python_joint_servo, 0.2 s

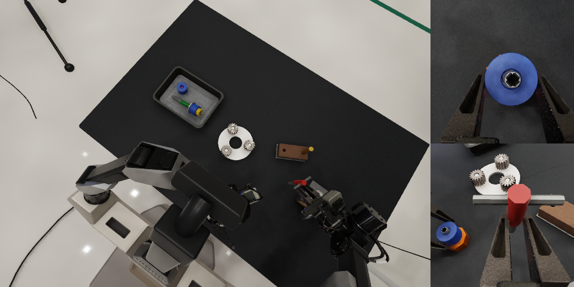R joints -11 86 -60 3 70 -47, 376 -214 180, 30 89 -35, 92 -36 -12, 15. L joints -74 122 -79 -8 45 -12, 260 -116 51, 54 -34 -77, -53 -85 0, 43. Camera 208 -21 855, 18 13 -98, 59 -80 0
right.servo_j([-0.198, 1.503, -1.044, 0.049, 1.217, -0.815])
right.gripper.move(0.015)
left.servo_j([-1.286, 2.138, -1.375, -0.138, 0.783, -0.214])
left.gripper.move(0.043)

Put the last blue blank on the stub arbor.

right.gripper.move(0.000)
left.servo_j([-1.278, 2.153, -1.367, -0.158, 0.779, -0.210])
left.gripper.move(0.000)
